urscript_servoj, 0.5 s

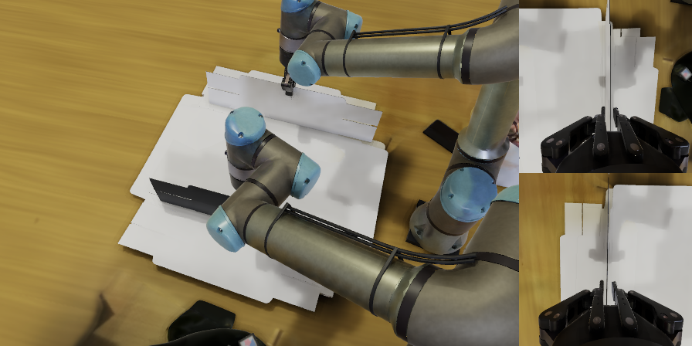R joints -94 -101 -105 -65 90 -11, 525 -409 159, 0 0 -100, -14 99 0, 19. L joints -104 -98 -108 -64 90 -21, 467 -16 159, 0 0 -100, -14 99 0, 19. Camera 236 407 1070, 23 -48 -85, -90 -43 0
servoj([-1.6377, -1.7606, -1.8272, -1.1297, 1.5657, -0.1940]) # right
rq_move(199) # right
servoj([-1.8155, -1.7129, -1.8810, -1.1154, 1.5671, -0.3685]) # left
rq_move(199) # left

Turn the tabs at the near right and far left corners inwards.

servoj([-1.6379, -1.7003, -1.7089, -1.3035, 1.5658, -0.1941]) # right
rq_move(255) # right
servoj([-1.8155, -1.6538, -1.7536, -1.3024, 1.5664, -0.3684]) # left
rq_move(255) # left
